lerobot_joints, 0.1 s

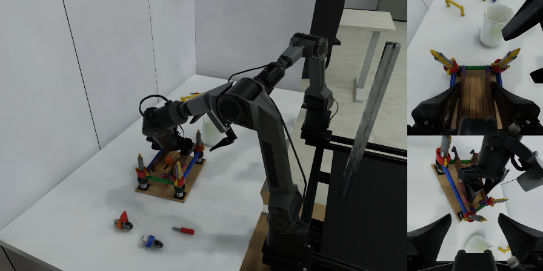R joints 69 115 -87 -47 44 17, 295 108 124, 65 25 -72, 76 -29 58, 99. L joints -4 107 -72 -43 58 104, 368 155 76, 7 -59 -80, -99 -11 -1, 66. Camera -31 842 643, 34 -77 -55, -91 -41 0
{"right_j1.pos": 68.7, "right_j2.pos": 114.6, "right_j3.pos": -86.7, "right_j4.pos": -47.4, "right_j5.pos": 44.1, "right_j6.pos": 16.9, "right_grip.pos": 99, "left_j1.pos": -4.2, "left_j2.pos": 107.0, "left_j3.pos": -72.0, "left_j4.pos": -42.9, "left_j5.pos": 58.4, "left_j6.pos": 103.9, "left_grip.pos": 66}

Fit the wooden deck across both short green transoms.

{"right_j1.pos": 68.7, "right_j2.pos": 114.6, "right_j3.pos": -86.7, "right_j4.pos": -47.4, "right_j5.pos": 44.1, "right_j6.pos": 16.9, "right_grip.pos": 100, "left_j1.pos": -1.6, "left_j2.pos": 108.8, "left_j3.pos": -70.2, "left_j4.pos": -49.6, "left_j5.pos": 59.5, "left_j6.pos": 111.3, "left_grip.pos": 55}
